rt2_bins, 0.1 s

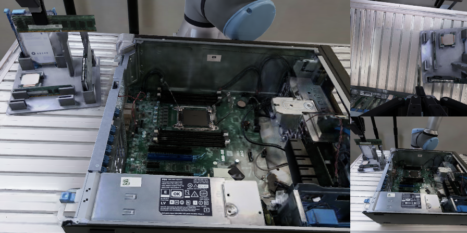R 314 -325 256, 0 0 -100, -99 -11 0, 3. Camera 764 -118 497, -68 5 -73, 2 100 5

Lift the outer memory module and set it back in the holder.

0 136 150 128 128 128 124 255
